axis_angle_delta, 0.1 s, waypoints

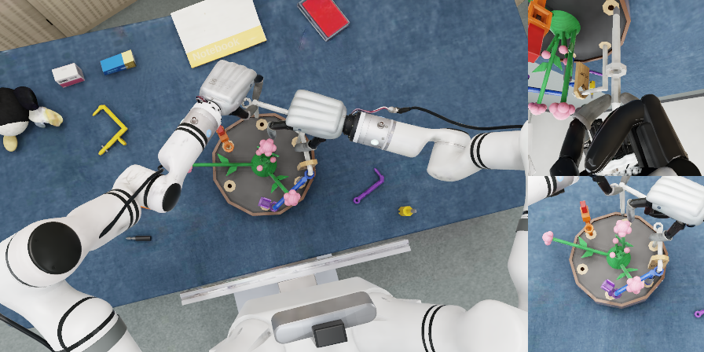R 363 -42 208, -38 59 -71, 56 76 33, 46, tips -23 95 123, -38 135 140, -30 83 79, -44 83 63, -60 81 54. L 455 2 212, -34 -62 -71, 86 -51 4, 10, tips 15 101 114, 42 113 137, 32 81 77, 43 81 61, 56 86 48. Camera 225 42 1008, 10 -2 -99, -24 -97 0

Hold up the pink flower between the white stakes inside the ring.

right position: 0.0 0.0 0.0; rotation: -0.63 -0.78 -0.02 0.2; gripper: 5.3; thumb: 0.0 0.1 -0.1; index: 0.0 -0.1 0.0
left position: -0.7 -0.8 -0.8; rotation: 0.42 0.88 -0.23 1.2; gripper: 0.0; thumb: 0.0 0.0 0.0; index: 0.0 -0.1 0.0
